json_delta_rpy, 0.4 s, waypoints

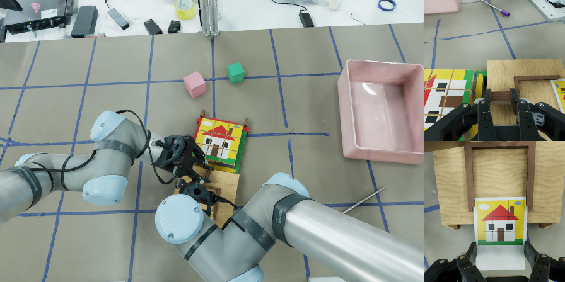R 229 54 67, -3 2 -100, -24 -97 -1, 75. L 395 16 86, -16 -68 -71, -97 23 -1, 33. Camera 177 -20 801, 41 3 -91, -2 -100 -4

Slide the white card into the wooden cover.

{"right": {"position": {"x": 8.7, "y": -1.7, "z": 1.1}, "rotation": {"roll": 0.0, "pitch": -0.1, "yaw": 0.0}, "grip": 0.41}, "left": {"position": {"x": 0.0, "y": 0.0, "z": -0.1}, "grip": 0.00}}
